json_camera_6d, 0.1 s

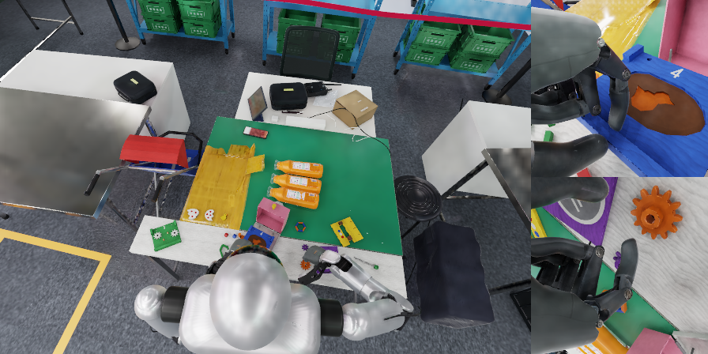R 215 417 1271, -4 54 84, -83 -49 27, 35, tips 16 99 123, 8 133 140, -4 97 79, -24 102 82, -45 98 76. L -69 357 1263, 37 36 86, -44 88 -17, 8, tips 8 -112 105, -3 -122 138, -11 -95 78, -31 -98 78, -52 -94 71. Camera 1341, 3 -54 -84
{"right": {"position": [0.215, 0.417, 1.271], "rotation": [-0.557, 0.687, -0.466, -0.829, -0.490, 0.270], "gripper": 0.035, "thumb": [0.016, 0.099, 0.123], "index": [0.008, 0.133, 0.140], "middle": [-0.004, 0.097, 0.079], "ring": [-0.024, 0.102, 0.082], "little": [-0.045, 0.098, 0.076]}, "left": {"position": [-0.069, 0.357, 1.263], "rotation": [0.815, 0.317, -0.485, -0.445, 0.879, -0.173], "gripper": 0.008, "thumb": [0.008, -0.112, 0.105], "index": [-0.003, -0.122, 0.138], "middle": [-0.011, -0.095, 0.078], "ring": [-0.031, -0.098, 0.078], "little": [-0.052, -0.094, 0.071]}}

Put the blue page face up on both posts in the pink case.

{"right": {"position": [0.215, 0.417, 1.271], "rotation": [-0.557, 0.687, -0.466, -0.829, -0.489, 0.270], "gripper": 0.039, "thumb": [0.016, 0.099, 0.122], "index": [0.008, 0.133, 0.140], "middle": [-0.004, 0.097, 0.079], "ring": [-0.024, 0.102, 0.082], "little": [-0.045, 0.098, 0.076]}, "left": {"position": [-0.057, 0.340, 1.270], "rotation": [0.813, 0.317, -0.488, -0.443, 0.882, -0.164], "gripper": 0.000, "thumb": [0.008, -0.112, 0.106], "index": [-0.003, -0.123, 0.138], "middle": [-0.011, -0.095, 0.078], "ring": [-0.031, -0.098, 0.078], "little": [-0.052, -0.094, 0.071]}}
